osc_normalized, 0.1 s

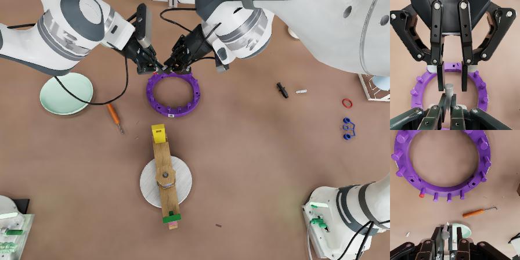R 439 23 178, -2 64 -77, -100 -2 0, 28. L 444 51 160, 1 -61 -79, -100 -2 1, 10. Camera -3 7 706, 38 -11 -92, -4 -99 10

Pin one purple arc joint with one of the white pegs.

[0.000, 0.000, 0.000, 0.000, 0.000, 0.000, 0.38, 0.000, 0.000, 0.000, 0.000, 0.000, 0.000, 1.00]
